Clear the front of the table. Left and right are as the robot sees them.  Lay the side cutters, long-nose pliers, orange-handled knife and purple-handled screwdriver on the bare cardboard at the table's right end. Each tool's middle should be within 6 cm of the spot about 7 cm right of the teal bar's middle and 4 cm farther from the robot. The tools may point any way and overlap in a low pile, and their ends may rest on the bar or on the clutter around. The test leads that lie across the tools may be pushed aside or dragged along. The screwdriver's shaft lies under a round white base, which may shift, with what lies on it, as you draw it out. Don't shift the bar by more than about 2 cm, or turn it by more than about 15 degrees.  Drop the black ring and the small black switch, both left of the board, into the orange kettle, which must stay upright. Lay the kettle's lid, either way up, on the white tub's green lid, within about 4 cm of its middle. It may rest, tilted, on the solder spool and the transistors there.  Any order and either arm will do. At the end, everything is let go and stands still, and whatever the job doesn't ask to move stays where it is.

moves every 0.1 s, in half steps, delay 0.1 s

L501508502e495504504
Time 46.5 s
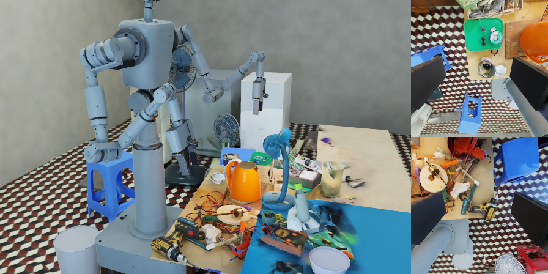C520 R486664593524597493465502406088e407651604 L573660778500600499465499406088e515640807

R501500496 L497526499501502496500e481514511
R501498496 L493554505506504492500e460526525
L486582514509506488500e440534540
L477602519510508486500e421540553
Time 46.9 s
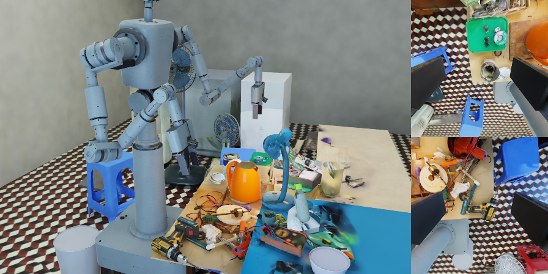C520 R486664593524597493465502406088e407651604 L573669779504600503464504407088e509643812

L464614519512512485500e406540565
L449622518512518485500e392534572
L431626514509526484500e380528581
L409622507505532485500e370516587
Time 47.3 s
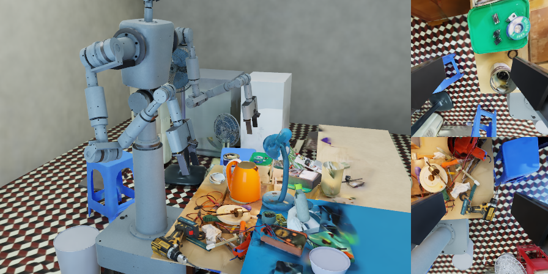C520 R486664593524597493465502406088e407651604 L566693784518598510456517412088e489650826

L386614496502534489500e368502587
L367604484499538492500e369490585
L349588471494540494500e372476582
L335570461489540498500e379464579
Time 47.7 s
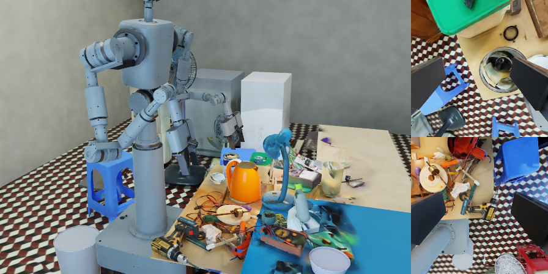C520 R486664593524597493465502406088e407651604 L543715782530595504437523426088e463650844

L328552457485538501500e392458572
L331532454484534503500e406452563
L342516456484530503500e421454552
L368504462484524503500e436458542
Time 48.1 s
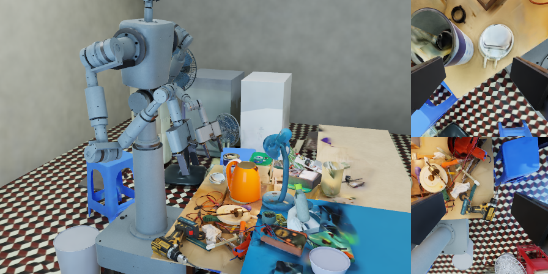C520 R486664593524597493465502406088e407651604 L509724773529594485419516444088e442642859

L399498472487518505500e453468529
L440496481493510505500e473482514
L478496491e490496501
L500496494
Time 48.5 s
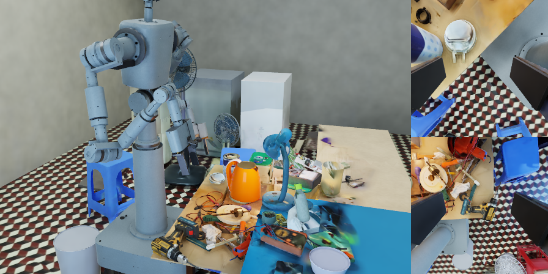C520 R486664593524597493465502406088e407651604 L491725768524594476413510452088e434635865

L504498494
L502498495
L502496495
L502496495
L503498497
L501500497
hold
L513530502500502500500e515504501
L550594514e554514502
L588634539e582520503
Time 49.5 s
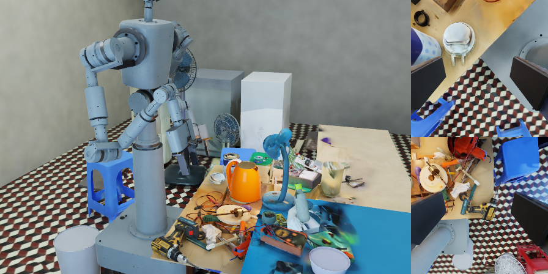C520 R486664593524597493465502406088e407651604 L493729767524594474412509453088e436636865

L589606547501498497500e571514502
L548546528e532506501
L513510506
hold
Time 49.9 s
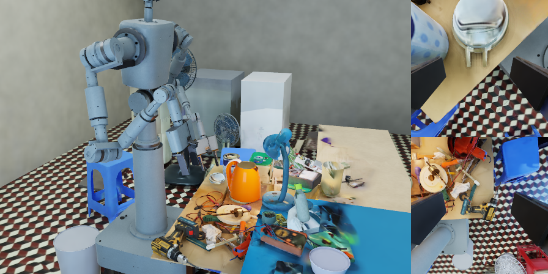C520 R486664593524597493465502406088e407651604 L506746775525594475413511453088e447639865

hold
hold
L502506499500498500465
L506514498500496500465
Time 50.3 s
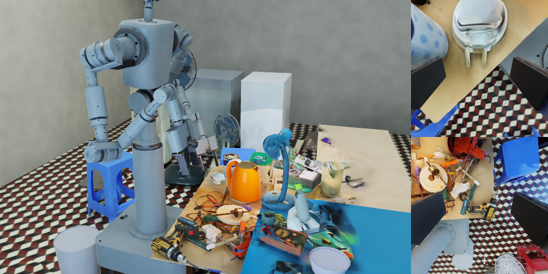C520 R486664593524597493465502406088e407651604 L506747774525594475413511452080e447639865

L506518498500494500480
L508516499500494500495
L506514498
L506512498500498500500
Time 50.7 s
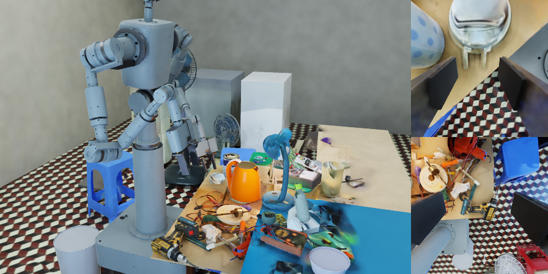C520 R486664593524597493465502406088e407651604 L507750774525594476414510450054e446640862

L506512498500496500500
L504508499
L504506499
L502508499
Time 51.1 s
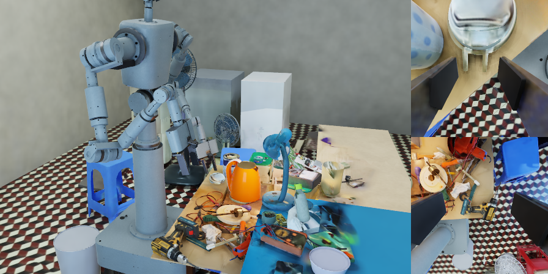C520 R486664593524597493465502406088e407651604 L508752774526594476415510448053e446641861

L502508499
L501508497
L503508497
L504506499
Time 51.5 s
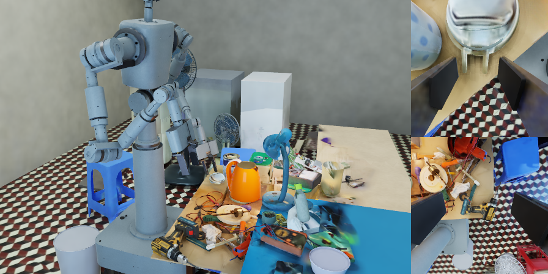C520 R486664593524597493465502406088e407651604 L508754773526594476415510448053e446642860

L502504499
L502504499
L502506499
L502506499
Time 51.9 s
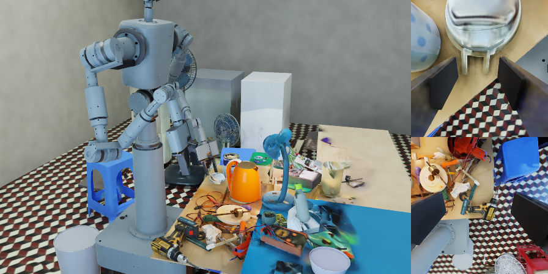C520 R486664593524597493465502406088e407651604 L508755773526594476415510448053e447642859

L502504499
L501504497
L502504499
L502504499
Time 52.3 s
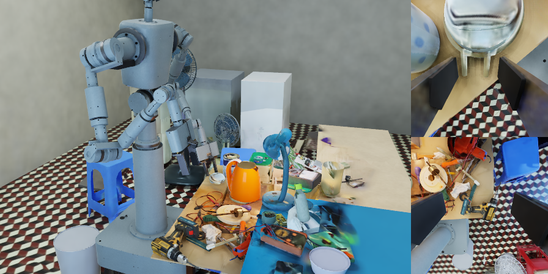C520 R486664593524597493465502406088e407651604 L509755773526594476415511448053e447643858

L500506500
L500506500
L501504497
hold
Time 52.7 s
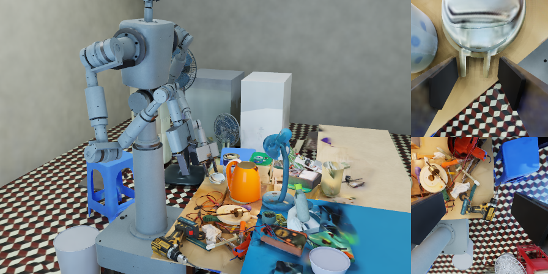C520 R486664593524597493465502406088e407651604 L509757773526594476415510448053e447643858

hold
hold
hold
L500500500500500500460
L500500500500500500460
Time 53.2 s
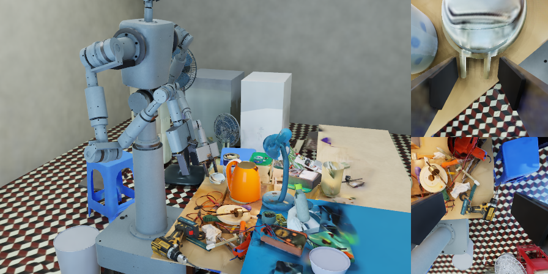C520 R486664593524597493465502406088e407651604 L509757772526594476415511448046e447643858

L500500500500500500463
L501500502500500500463
L500500500500500500463
hold
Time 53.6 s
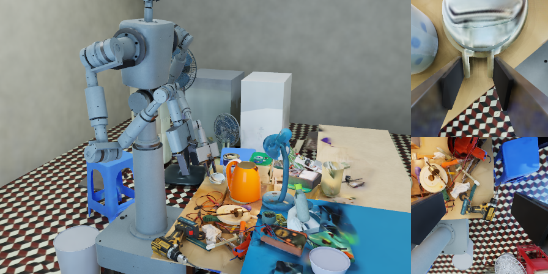C520 R486664593524597493465502406088e407651604 L509757772526594476415511448038e447643857

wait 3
L497480486
L494462470
L491438450498492501490
L487424441498484501490
L504414446498482501490
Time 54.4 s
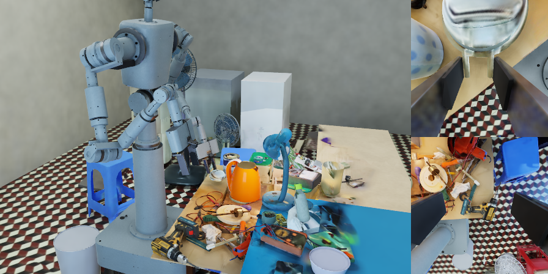C520 R486664593524597493465502406088e407651604 L509750768527594478417511446038e445644855

L522410460498482501490
L550416486497482499490
L570426511499482498490
L581434524499484498490
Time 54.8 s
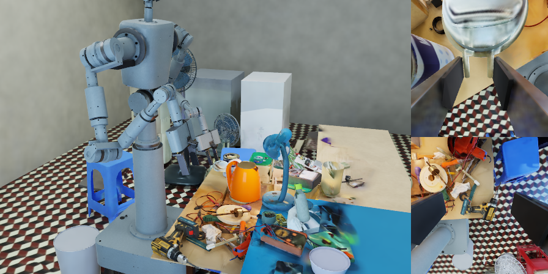C520 R486664593524597493465502406088e407651604 L512732759529594481424510435038e441647847

L585438529497484499490
L586440533499482498490
L586440533499482498490
L586440533500484500490
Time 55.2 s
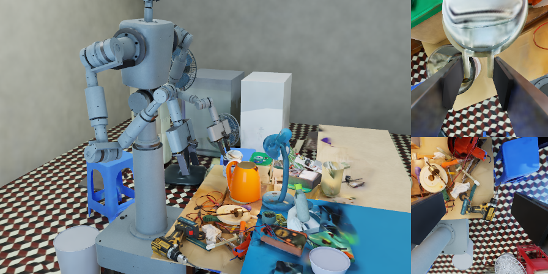C520 R486664593524597493465502406088e407651604 L531717767532594485435510425038e450649846

L587440535500484500490
L590438532499482498490
L588440532499482498490
L588440532499484498490
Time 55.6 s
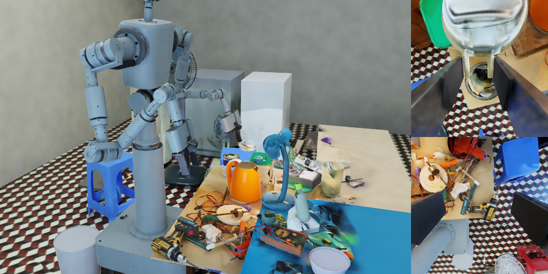C520 R486664593524597493465502406088e407651604 L547707774532594489443510418038e461650844

L586438533499482498490
L581442531499484498490
L573450527499486498490
L541472515499492498490
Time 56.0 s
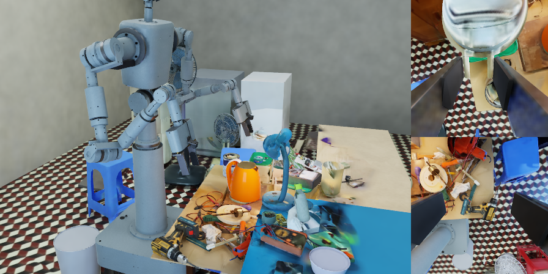C520 R486664593524597493465502406088e407651604 L566694781534594494455510411038e475650840

L514490504
hold
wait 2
L502516499e496500501
L509556497e487502500
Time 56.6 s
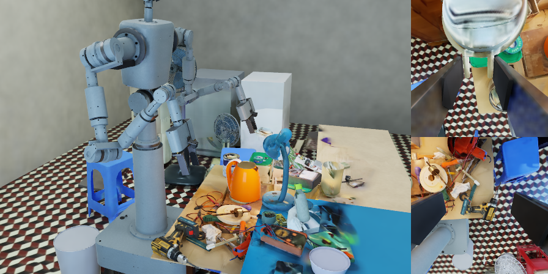C520 R486664593524597493465502406088e407651604 L570691783535593494457510410038e479650839

L513600500e479504501
L509622507e473504503
L500616513e475502502
L495580510e482502502
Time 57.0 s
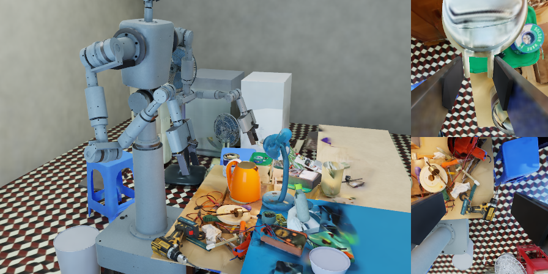C520 R486664593524597493465502406088e407651604 L572712783536593494457511410038e475650840

L496534506e492500501
L499506503
hold
hold
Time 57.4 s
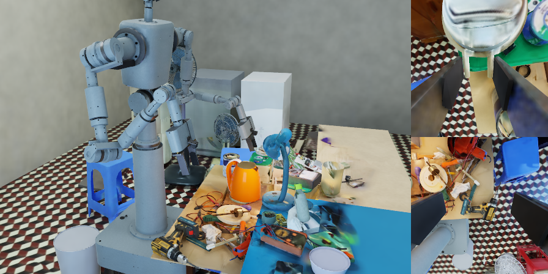C520 R486664593524597493465502406088e407651604 L571720785535594495457511410038e473651840

hold
L499504498
L499508496
L498508494
L499508496
L499506496
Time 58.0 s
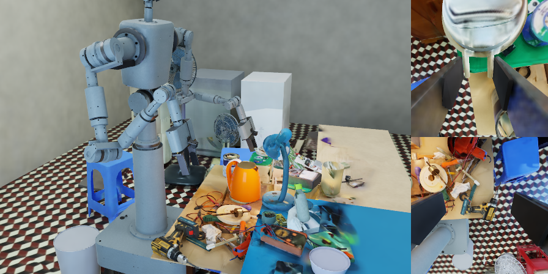C520 R486664593524597493465502406088e407651604 L571720784535594495457511410038e473651840

L499506496
L499506496
hold
L500504500
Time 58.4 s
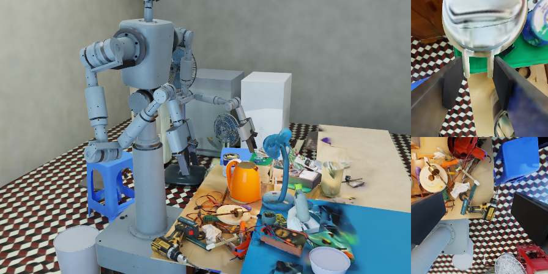C520 R486664593524597493465502406088e407651604 L571721783535594495457511410038e473651839

L502504499
L502504499
L502504499
L502504499
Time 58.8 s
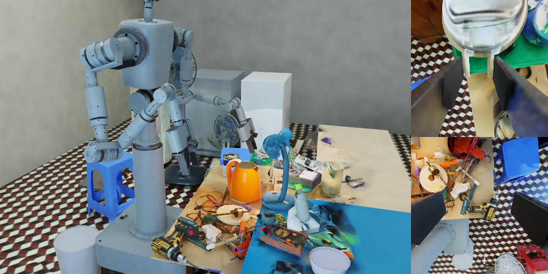C520 R486664593524597493465502406088e407651604 L571722783535594495457511410038e473651839

L502504499
L500506500
L500506500
L502504499
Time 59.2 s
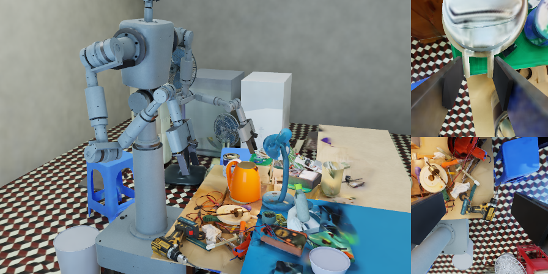C520 R486664593524597493465502406088e407651604 L571723783535594495457511410038e473651839

L502504499
hold
hold
hold
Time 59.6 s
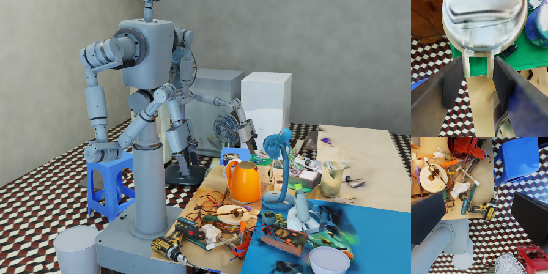C520 R486664593524597493465502406088e407651604 L572724783535593495457511410038e473651839

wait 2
L500500500500500500515
L500500500500500500515
L500500500500500500511
hold
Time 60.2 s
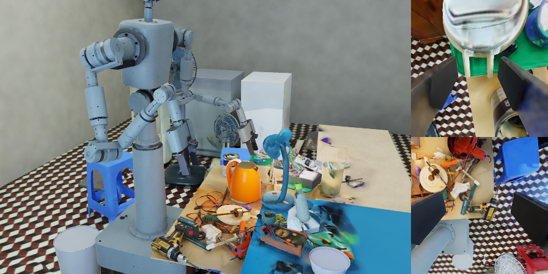C520 R486664593524597493465502406088e407651604 L572724783535593495457511410053e473651839

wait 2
L492478501
L482454502
L484442467503512503500
L487440434508522504500
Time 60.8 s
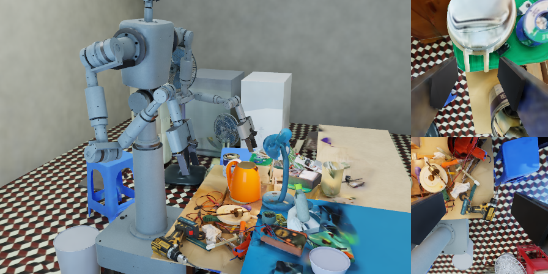C520 R486664593524597493465502406088e407651604 L569718782534594495456511411053e474651838

L498436416510530503500
L496440412510534505500
L498440411510534505500
L498440411510532505500
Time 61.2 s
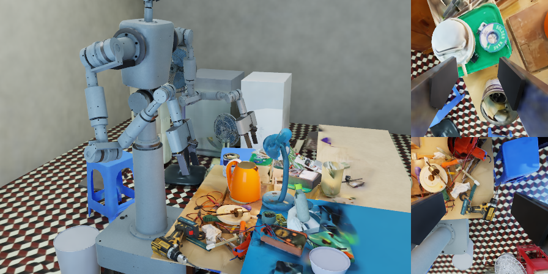C520 R486664593524597493465502406088e407651604 L567708769530595496440515422053e484651833

L498444418510530505500
L498450424510528505500
L501470455505516502500
L503490484
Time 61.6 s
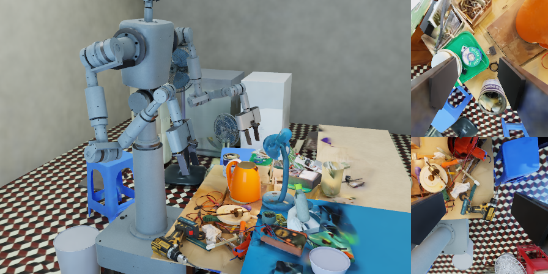C520 R486664593524597493465502406088e407651604 L566695750525597497422518440053e499648821

hold
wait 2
L501506497500504500500e500500500
L500524487505512502500e504498494
L498548477510524505500e511496483
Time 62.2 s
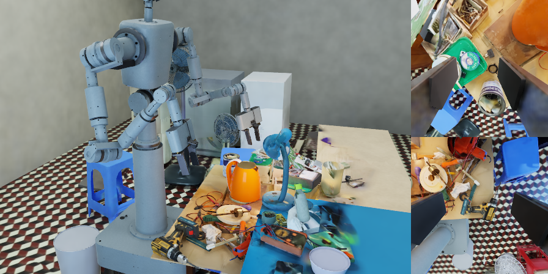C520 R486664593524597493465502406088e407651604 L566696749524597497420518443053e500648819

L499568466513536506500e515494478
L498586465515544507500e519492470
L495598468519550510500e523490464
L493606473521554512500e526488461
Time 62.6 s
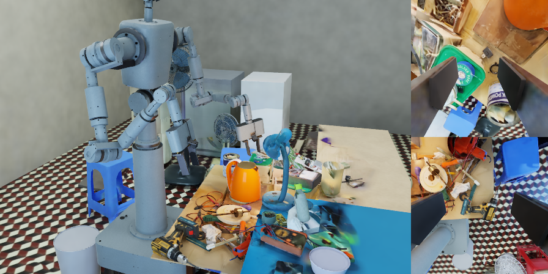C520 R486664593524597493465502406088e407651604 L566713743518598501406518470053e503647814

L495606480520556510500e528486458
L495602493520556510500e526486461
L495596504521552512500e526484461
L498586513519548510500e525484462
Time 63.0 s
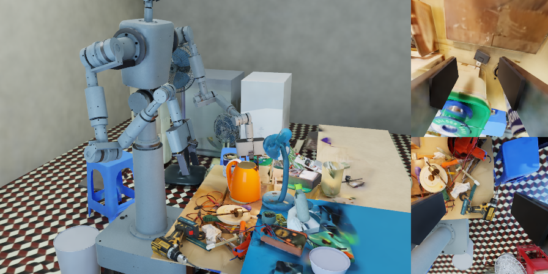C520 R486664593524597493465502406088e407651604 L564732740513599509401512509053e508645807

L503572520516542509500e520486467
L504558524513534508500e516486473
L504540518510524505500e512490479
L502522512507514502500e509494488
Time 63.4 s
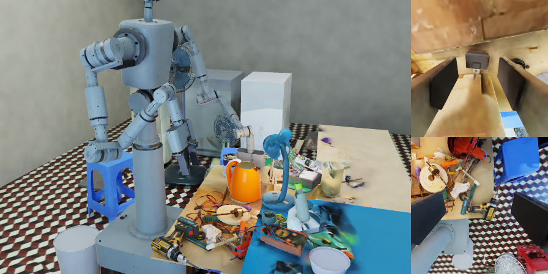C520 R486664593524597493465502406088e407651604 L565749745510598518409501542053e513641800

L501506504503506501500e503498497
hold
hold
hold
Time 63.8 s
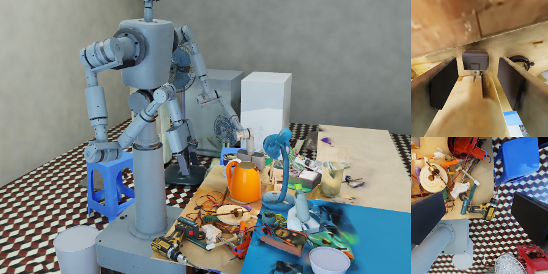C520 R486664593524597493465502406088e407651604 L565751746510598519411500546053e514641798

hold
L502506499
L502510499
L502510499
L502508499
L502508499500502500500
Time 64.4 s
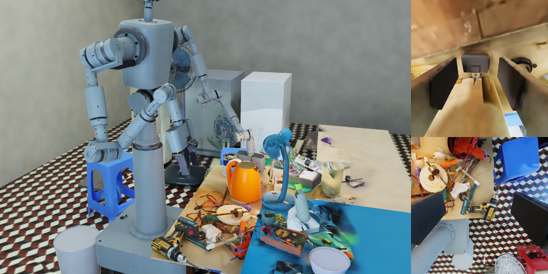C520 R486664593524597493465502406088e407651604 L565753746510598519411500546053e514641797

L502508499e491504493
L502506499e489504493
L499506498
L500506500
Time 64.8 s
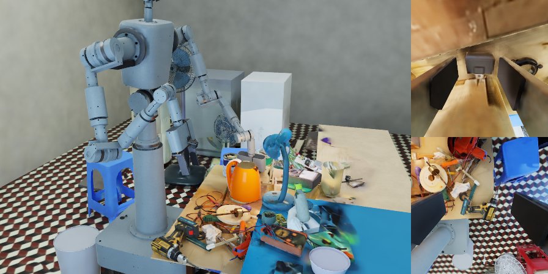C520 R486664593524597493465502406088e407651604 L566754745510598519412500547053e513641795

L501504502
L501504502
L501506502
L501504502
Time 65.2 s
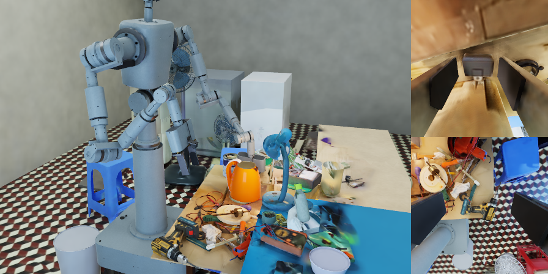C520 R486664593524597493465502406088e407651604 L566755746510598519412500547053e513641795

L500504500
L500506500
L500504500
L500504500
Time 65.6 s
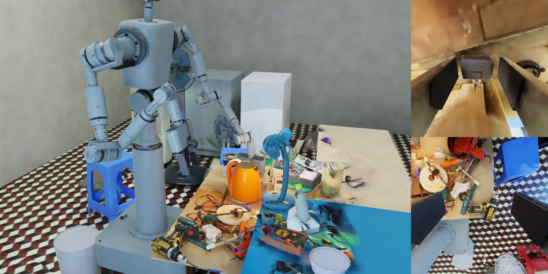C520 R486664593524597493465502406088e407651604 L565756746510598519412500547053e513641794

L501504502
L501504502
L501504502
hold
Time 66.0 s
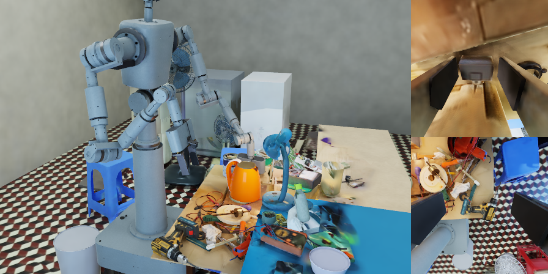C520 R486664593524597493465502406088e407651604 L565757746510598519412500547053e513641794

hold
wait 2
L500500500500500500494
L500500500500500500494
L500500500500500500487
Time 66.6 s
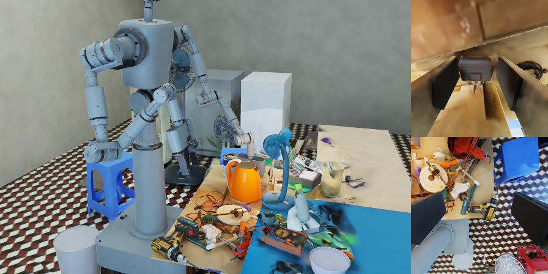C520 R486664593524597493465502406088e407651604 L565758746510598519412500547049e513641794

L500500500500500500487
L500500500500500500487
L500500500500500500487
L500500500500500500487
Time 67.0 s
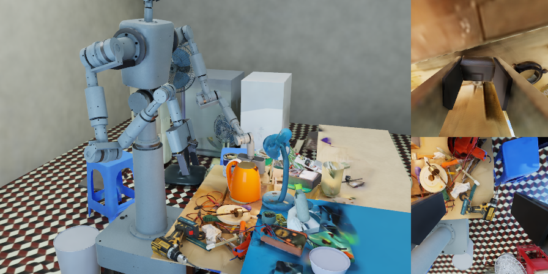C520 R486664593524597493465502406088e407651604 L565758746510598519412500547037e513641794

L502500499500500500494
L500500500500500500494
L500500500500500500494
L500500500500500500504
